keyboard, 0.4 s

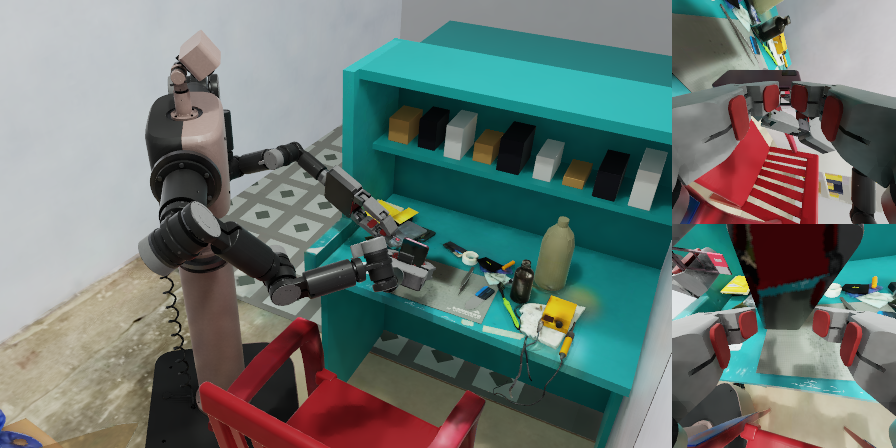R 220 1198 1553, 25 48 84, 91 18 -37, 64. L 168 1114 1572, 71 34 -61, 5 -89 -44, 14. Camera 1294, 0 56 83, 100 0 0

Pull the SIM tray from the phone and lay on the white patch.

R> x50 L> a6 f31 w16 i9 e1 l4 x1
